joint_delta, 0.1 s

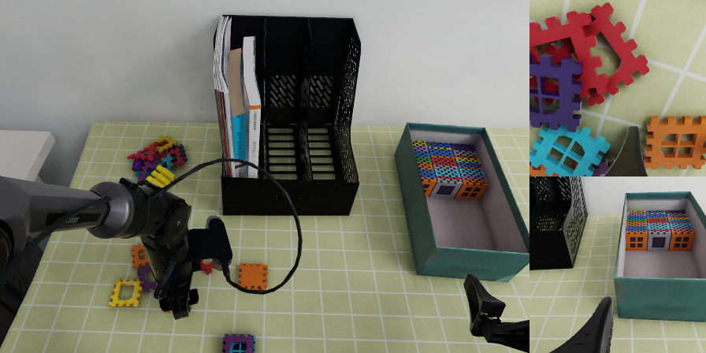R joints 1 -1 0 0 26 3, 169 -293 151, 93 2 -36, 1 -100 -5, 100. L joints -33 100 -43 -1 39 42, 217 165 16, -2 2 -100, -95 -30 2, 55. Camera -55 34 629, 65 -1 -76, 1 -100 1

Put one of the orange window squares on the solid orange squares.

L493507502503490493501
